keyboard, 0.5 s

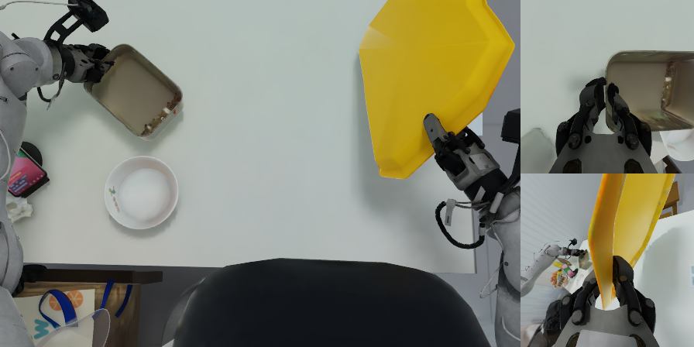R 257 716 217, -49 19 85, 76 58 30, 11. L -307 938 399, 40 84 35, 75 -8 -66, 2. Camera 1040, 0 98 19, 100 0 0

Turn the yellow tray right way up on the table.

R> a2 f12 s4 i5 q7 l18 x11 L> x2
